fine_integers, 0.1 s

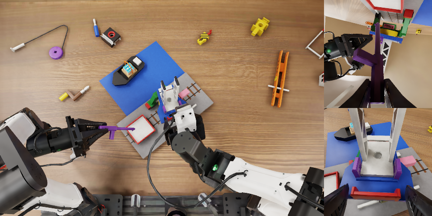R 254 -16 106, 81 30 -50, 35 -94 0, 66. L 212 196 146, 32 -92 -23, 90 37 -22, 14. Camera 29 21 890, 31 1 -95, -1 -100 -1
25353,-1590,10575,-25397,-4504,-14596,6612,21203,19596,14640,9318,16848,-10194,1372

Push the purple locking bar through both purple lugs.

25246,-1539,10619,-25517,-3943,-14909,6097,21204,19596,14641,9320,16848,-10193,0
